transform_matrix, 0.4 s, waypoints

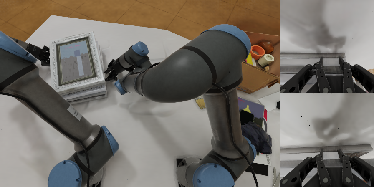R 524 218 31, -9 71 -70, -99 -12 0, 50. L 633 540 37, 15 -62 -77, 97 24 0, 51. Camera 79 -5 754, 42 1 -91, 2 -100 0
right matrix: 0.090 -0.992 -0.087 0.524 -0.692 -0.125 0.711 0.218 -0.717 -0.004 -0.698 0.031; gripper: 0.050
left matrix: -0.185 0.971 0.154 0.633 0.743 0.241 -0.624 0.540 -0.643 -0.001 -0.766 0.037; gripper: 0.051

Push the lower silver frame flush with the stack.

right matrix: 0.082 -0.994 -0.077 0.521 -0.690 -0.112 0.715 0.222 -0.719 -0.005 -0.695 0.032
left matrix: -0.172 0.975 0.143 0.637 0.745 0.224 -0.628 0.537 -0.644 -0.001 -0.765 0.038; gripper: 0.050
